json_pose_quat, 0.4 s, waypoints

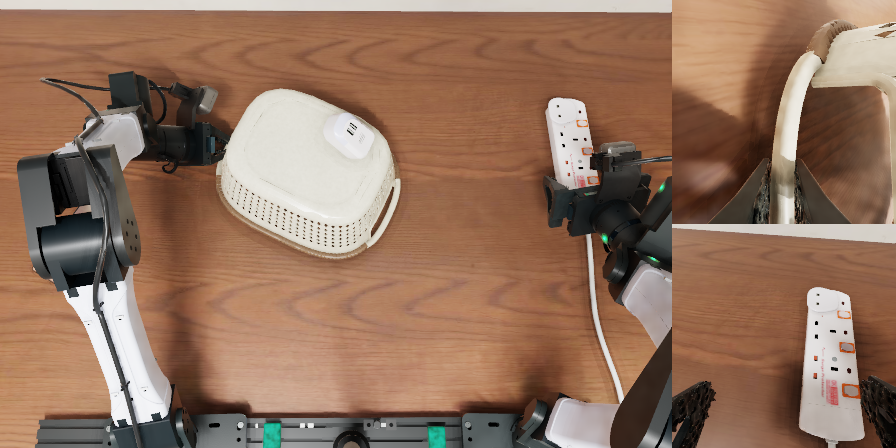R 377 -342 111, 83 13 -55, 17 -98 2, 92. L 471 203 22, 27 -75 -61, -31 -66 68, 12. Camera 36 37 893, 32 -1 -95, 0 -100 1
{"right": {"position": [0.377, -0.342, 0.111], "rotation": [0.032, -0.875, -0.082, -0.476], "gripper": 0.092}, "left": {"position": [0.471, 0.203, 0.022], "rotation": [0.401, 0.892, -0.089, 0.189], "gripper": 0.012}}

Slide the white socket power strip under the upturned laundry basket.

{"right": {"position": [0.368, -0.377, 0.086], "rotation": [0.010, -0.880, -0.018, -0.474], "gripper": 0.093}, "left": {"gripper": 0.001}}
